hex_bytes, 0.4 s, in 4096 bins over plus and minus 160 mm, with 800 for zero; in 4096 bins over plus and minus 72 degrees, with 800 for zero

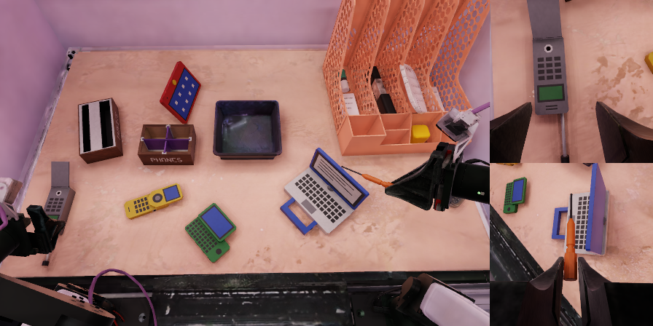R 281 516 233, -75 47 47, 65 39 65, 13. L -423 621 197, 6 57 82, 100 1 -8, 72. Camera 701, 0 88 48, 100 0 0

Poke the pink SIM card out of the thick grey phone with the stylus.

800800800800800800FFF6FA7DC84881B7F47B02E0
